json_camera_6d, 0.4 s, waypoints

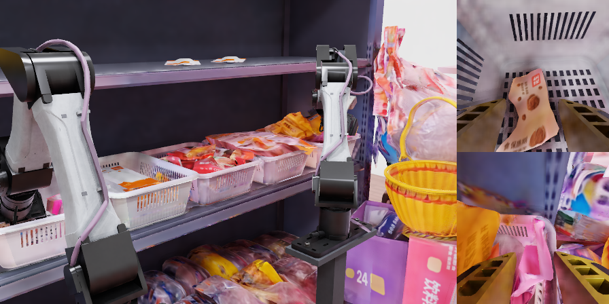R 382 -74 1479, 51 33 79, 78 21 -59, 44. L -465 146 963, -45 44 78, 82 -15 55, 63. Camera 412, 0 -97 -25
{"right": {"position": [0.382, -0.074, 1.479], "rotation": [0.362, -0.920, 0.147, 0.780, 0.213, -0.589], "gripper": 0.044}, "left": {"position": [-0.465, 0.146, 0.963], "rotation": [-0.362, -0.887, 0.287, 0.818, -0.155, 0.555], "gripper": 0.063}}

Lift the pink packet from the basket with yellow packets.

{"right": {"position": [0.382, -0.058, 1.484], "rotation": [0.393, -0.900, 0.188, 0.778, 0.216, -0.591], "gripper": 0.044}, "left": {"position": [-0.465, 0.146, 0.963], "rotation": [-0.362, -0.887, 0.286, 0.818, -0.155, 0.555], "gripper": 0.063}}
